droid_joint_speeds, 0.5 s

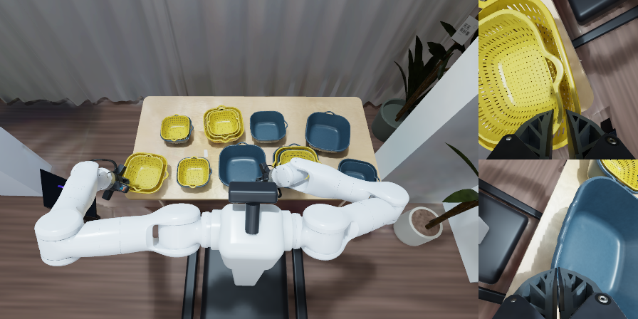R joints -40 -28 13 -135 -2 37 49, 282 -47 109, 18 44 -88, 87 34 35, 1. L joints 54 19 -18 -97 12 -31 -30, 274 525 99, 27 -13 -95, -86 42 -30, 12. Camera -193 31 1240, 46 0 -89, 1 -100 0

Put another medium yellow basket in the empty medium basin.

[-0.08, 0.07, 0.00, -0.01, -0.01, -0.09, -0.17, 1.00, 0.01, -0.06, 0.02, 0.03, 0.04, 0.05, 0.03, 1.00]
